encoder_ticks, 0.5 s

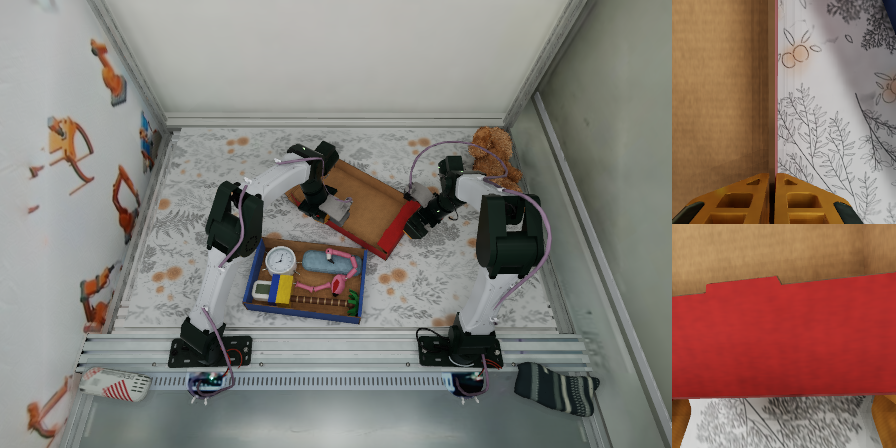R joints 3 109 69 -42 -21 -46, 360 -241 30, 12 36 -93, 76 -63 -14, 92. L joints -34 135 113 -68 14 92, 366 28 38, -12 -23 -97, -82 57 -4, 2. Camera -179 -1 946, 50 0 -87, 0 -100 0
2080,3284,2828,1572,1808,1521,92,1656,3580,3338,1272,2208,3100,2

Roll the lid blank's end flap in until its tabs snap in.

2092,3271,2825,1659,1813,1552,70,1644,3570,3321,1300,2237,3051,0
